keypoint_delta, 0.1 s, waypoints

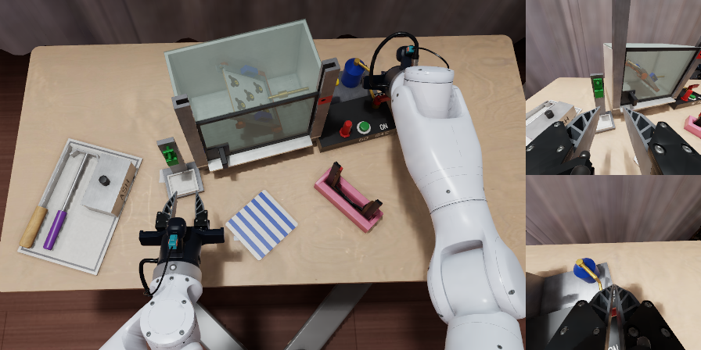R 270 893 527, 1 79 61, 100 0 -2, 0. L -139 824 237, -4 37 93, 100 -1 4, 35. Camera 990, 0 95 32, 100 0 0

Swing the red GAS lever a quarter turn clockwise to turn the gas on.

R497525501506500499506500497 L502500499502500501493500500
